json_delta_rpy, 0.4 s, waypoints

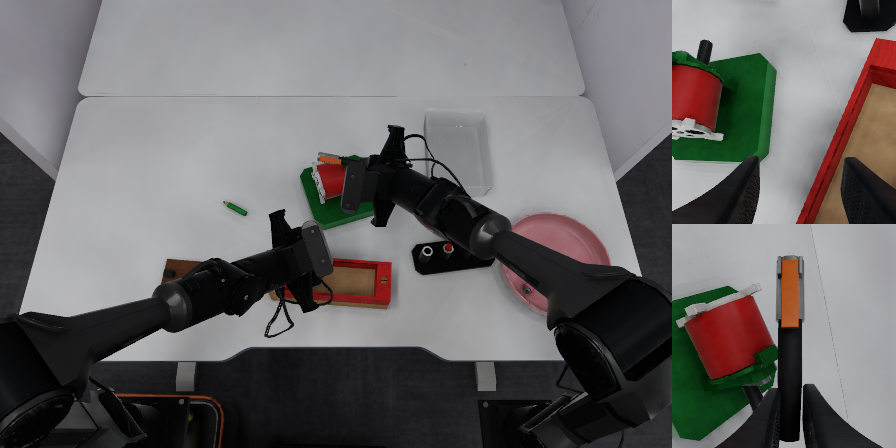R 416 -53 181, 67 41 -62, 72 -14 68, 11. L 276 29 136, 50 -49 -72, -87 -33 -37, 43. Camera -4 -4 876, 41 0 -91, 0 -100 0

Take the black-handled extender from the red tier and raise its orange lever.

{"right": {"position": {"x": 17.7, "y": -7.2, "z": -14.1}, "rotation": {"roll": 1.5, "pitch": -11.7, "yaw": 14.3}, "grip": 0.00}, "left": {"position": {"x": 25.6, "y": -32.2, "z": 21.0}, "rotation": {"roll": 7.2, "pitch": -15.8, "yaw": -10.8}, "grip": 0.28}}
